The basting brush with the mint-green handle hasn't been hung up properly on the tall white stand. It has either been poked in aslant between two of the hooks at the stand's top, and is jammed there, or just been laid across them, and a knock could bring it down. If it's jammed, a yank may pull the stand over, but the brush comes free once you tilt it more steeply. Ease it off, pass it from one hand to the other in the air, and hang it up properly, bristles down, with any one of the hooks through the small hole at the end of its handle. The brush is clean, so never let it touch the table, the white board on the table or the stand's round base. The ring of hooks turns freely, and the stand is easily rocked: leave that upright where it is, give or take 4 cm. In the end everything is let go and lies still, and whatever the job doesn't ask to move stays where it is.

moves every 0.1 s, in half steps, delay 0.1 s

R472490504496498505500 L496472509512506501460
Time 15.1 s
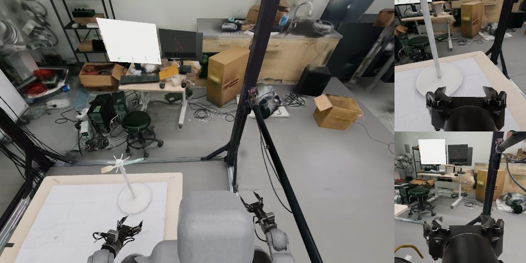C547 R580780383472529592595497530088e596749224 L420781347518558580597502476089e425734198

R445480512493496512500 L491444519522514504460
R429468515494496515500 L483436517525516506461
R432468515492496514500 L484436515525514506480e486490499
R429466515495496514500 L485438514525514506491e486494502
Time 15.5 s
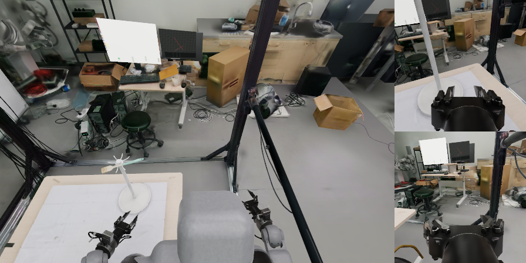C547 R570777385468532589595506531088e596751227 L419769350526545586594508467044e424733198

R432464515495496514500 L487436511525516506500
R432466512492496514500 L485434511525514506500
R433462513493496512500e513516537 L485432511528514506500
R432460515495496514500e521512540 L487432508528516506500
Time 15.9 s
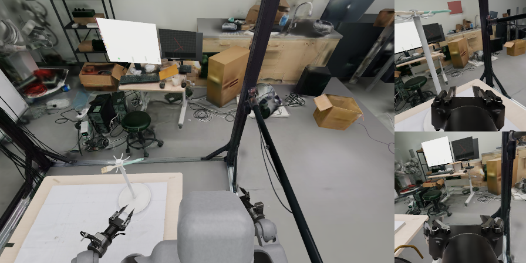C547 R557771387463534587593518533088e595756233 L418755352535528589589519459038e421734199

R432464512495494514500 L485434507526516504500
R433464510493494512500 L486432505526514504500
R435462512493496512500e513516549 L488432503528514506500
R435458512495496514500e521512553 L487430501528516506500
